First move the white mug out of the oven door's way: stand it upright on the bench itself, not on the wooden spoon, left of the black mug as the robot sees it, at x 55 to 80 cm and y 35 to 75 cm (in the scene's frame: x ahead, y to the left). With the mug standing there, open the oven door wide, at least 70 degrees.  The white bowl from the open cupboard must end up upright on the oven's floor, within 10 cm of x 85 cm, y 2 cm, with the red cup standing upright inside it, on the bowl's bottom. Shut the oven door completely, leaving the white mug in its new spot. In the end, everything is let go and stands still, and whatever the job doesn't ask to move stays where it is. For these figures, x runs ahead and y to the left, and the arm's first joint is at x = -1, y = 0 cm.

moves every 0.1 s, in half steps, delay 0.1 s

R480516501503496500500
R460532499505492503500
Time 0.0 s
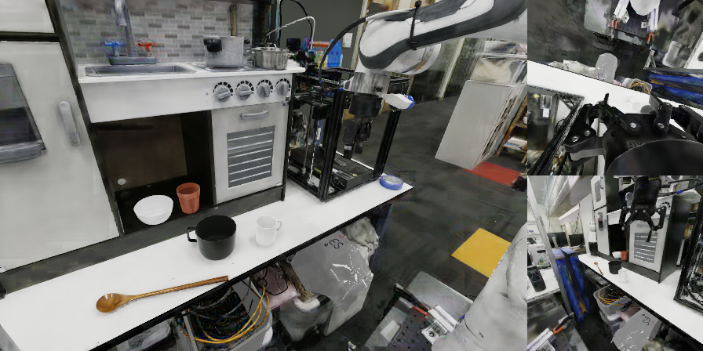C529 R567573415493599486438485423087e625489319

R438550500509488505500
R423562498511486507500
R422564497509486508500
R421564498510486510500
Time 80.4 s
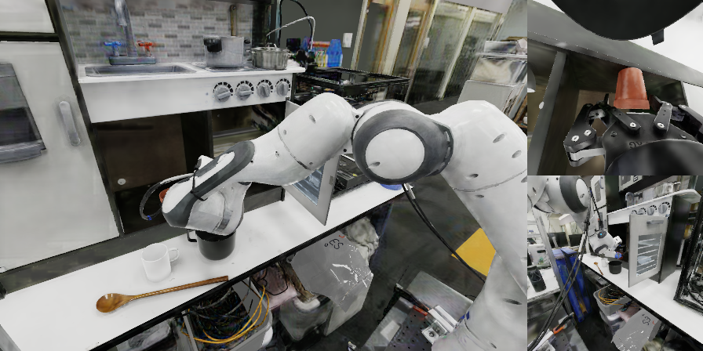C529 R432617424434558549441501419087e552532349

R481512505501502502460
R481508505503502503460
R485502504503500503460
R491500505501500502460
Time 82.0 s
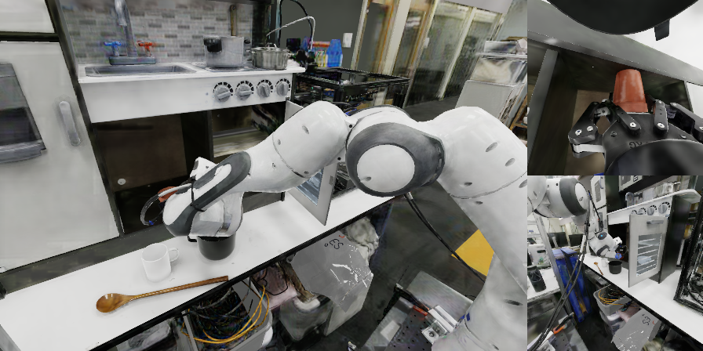C529 R430619425434557549440501420071e550534348

hold
hold
hold
hold
R498500501500500500517
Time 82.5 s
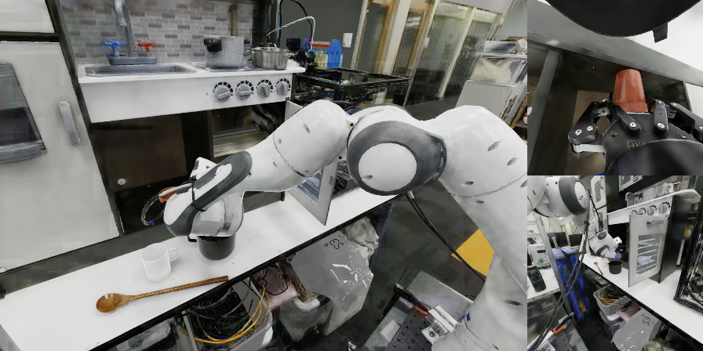C529 R430619425434557549441501420071e551534348

R498500501500500500517
R498500501500500500517
R497496503501502502512
R494488505
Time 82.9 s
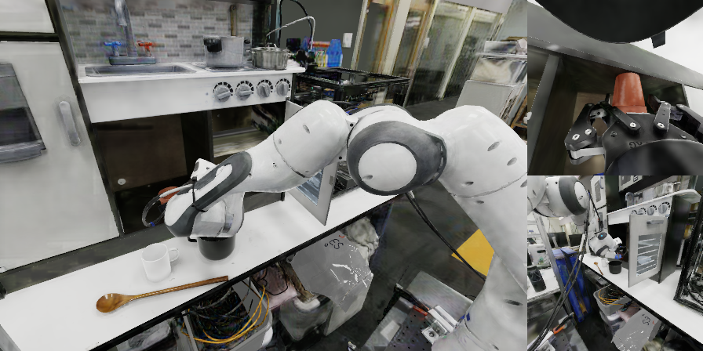C529 R431620424435558548441501419086e551534348

R494486505
R494486505
R494488505
R497490505
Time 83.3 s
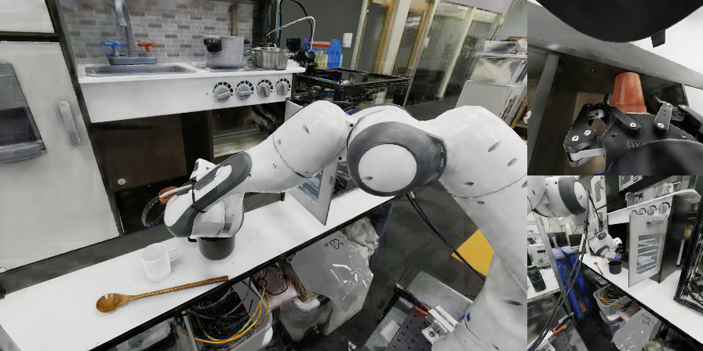C529 R430620424435558549441501419087e550534347

R498494504
hold
hold
R494498505
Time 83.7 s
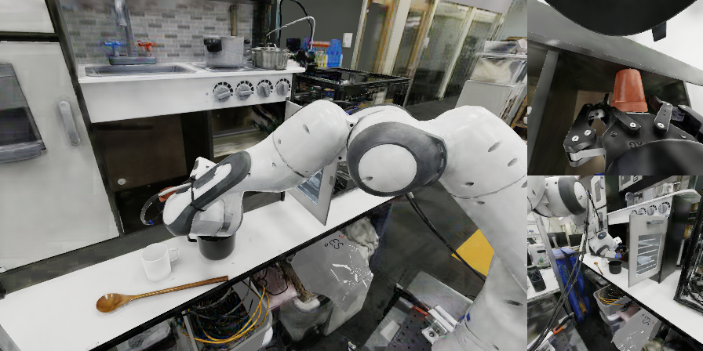C529 R430618425434557549440500420087e550534347

R489494509
R489494509
R490500503
R493508501
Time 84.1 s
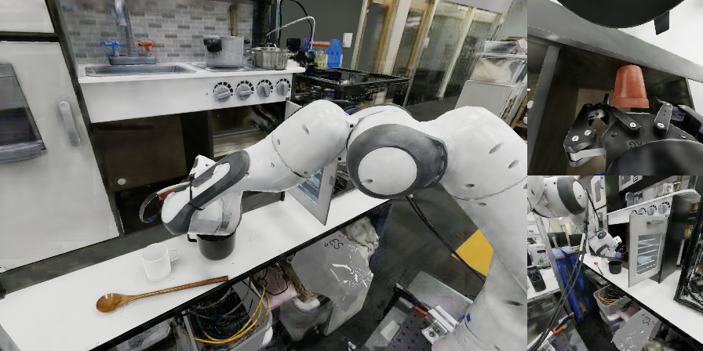C529 R429616426434556551439501421087e550534346

R494512499
R496512501499496496460
R496512501500496497460
R494510502500498497460
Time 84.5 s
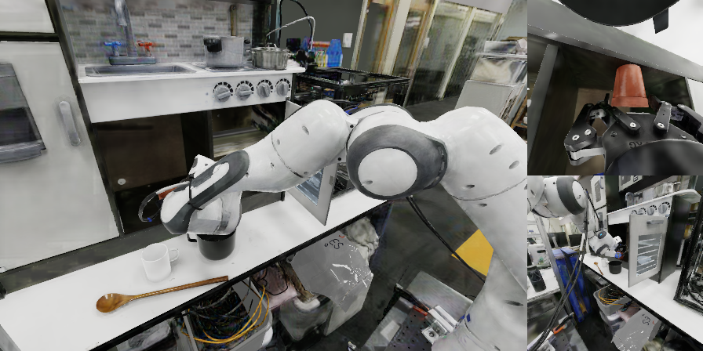C529 R429617425434556550439501420080e550534346

R496508501500498497460
R496508501499498498460
R499508498500498500460
R500508500500500500460
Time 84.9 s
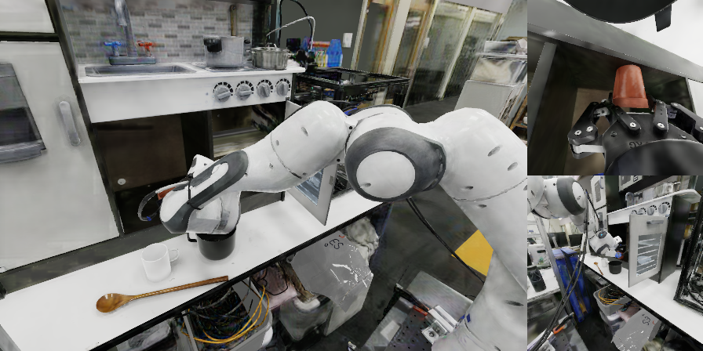C529 R428617426434556550440501420072e549534346

R502508499
R502508499
R503506500
R504506499
R504506499
R504506499
R504506499
